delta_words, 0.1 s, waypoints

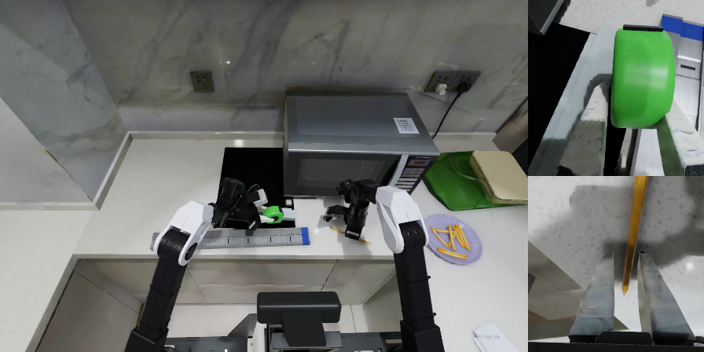R 324 870 449, 15 99 -7, 44 -1 90, 21. L 19 805 487, 83 52 19, 23 -2 -97, 34. Camera 885, 0 77 64, 100 0 0

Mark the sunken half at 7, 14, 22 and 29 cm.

R left 2 up 9 near 2 tipaway 0 open 3 L left 94 up 11 away 16 ccw 3 tipright 1 close 34
